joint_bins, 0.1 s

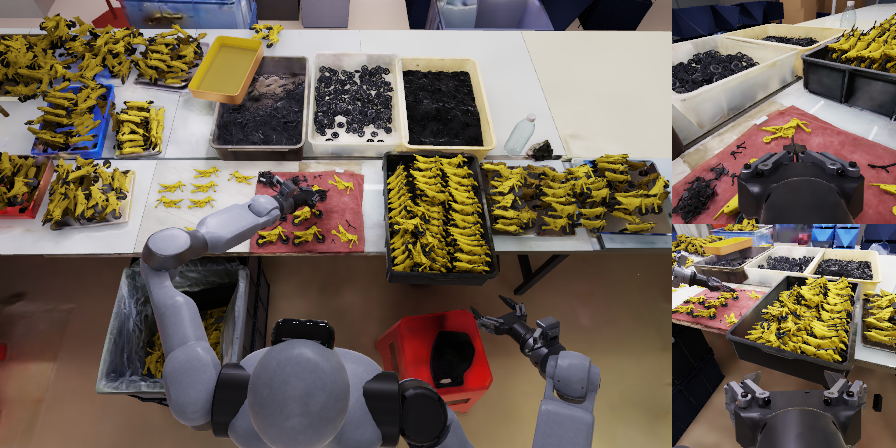R joints -132 49 108 121 51 -35 -55, 300 -451 206, 74 32 -59, 39 -92 -1, 90. L joints -22 -60 85 -66 -89 1 7, 737 14 58, 61 -62 -50, -73 -69 -3, 3. Camera -85 -47 1274, 49 1 -87, 5 -100 1

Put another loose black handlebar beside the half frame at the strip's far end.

128 128 128 128 128 128 128 255 129 129 126 128 130 129 127 0
